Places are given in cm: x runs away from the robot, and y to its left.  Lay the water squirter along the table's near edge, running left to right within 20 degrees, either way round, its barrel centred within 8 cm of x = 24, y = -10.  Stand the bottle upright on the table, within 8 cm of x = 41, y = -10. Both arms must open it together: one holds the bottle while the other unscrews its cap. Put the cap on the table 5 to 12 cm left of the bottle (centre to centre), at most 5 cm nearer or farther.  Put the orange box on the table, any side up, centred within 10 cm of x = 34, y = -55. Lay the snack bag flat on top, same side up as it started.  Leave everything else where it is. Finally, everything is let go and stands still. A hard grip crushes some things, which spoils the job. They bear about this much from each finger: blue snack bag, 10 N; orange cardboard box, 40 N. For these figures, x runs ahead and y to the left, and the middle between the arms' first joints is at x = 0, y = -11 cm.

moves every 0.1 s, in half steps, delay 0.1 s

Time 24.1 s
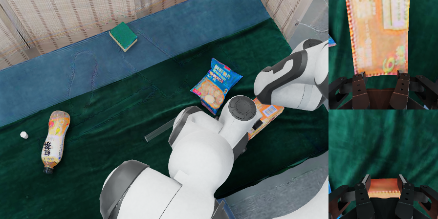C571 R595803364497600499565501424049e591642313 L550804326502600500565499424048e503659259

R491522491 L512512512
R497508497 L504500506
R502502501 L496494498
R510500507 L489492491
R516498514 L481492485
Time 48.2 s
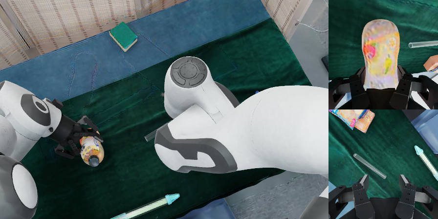C571 R510747322500600500467500405055e562601260 L451785315564573476561470573053e429645258

R445504481500512500500 L536504488474478479490
R443504481500512500500 L539504487473478481490
R442504482500510500500 L540504485472478480490
R443506481500510500500 L540506485472478480490
R443506481500510500500 L539506487472478479490
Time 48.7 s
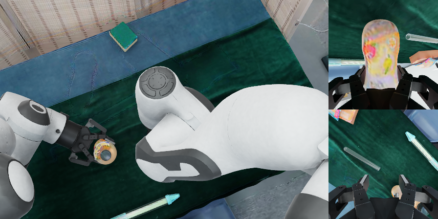C571 R495748317499600500458500409055e557603264 L462786312581554476540481590053e425653260

R443506481498510499500 L539506487474478479490
R442506482498510499500 L539504487474478479490
R442504482500510500500 L539504487472478480490
R466502489500506500500 L524502491482486487490
R472504489501506498500 L514508493490492493490
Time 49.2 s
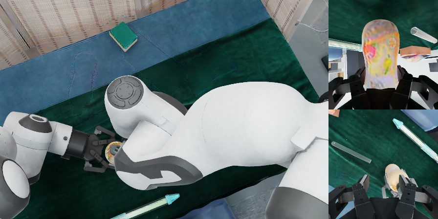C571 R482749312499600500451500413055e552606267 L471787309592535483520495598053e421660261

R472504494500508500500 L509508495492494494490
R461504489 L515510491490494493490
R479502493 L508510493494496495490
R488502497501504498500 L501508498
R486502496 L500508500
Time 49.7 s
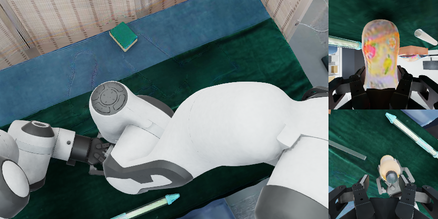C571 R476749311499600500447500415055e550607268 L473789309594531485516499599053e420664261

R479502493500504500500 L502512496
R485502495 L502512495
R488502497 L502510496
R485504495500502500500 L502508496
R483502494 L502512496
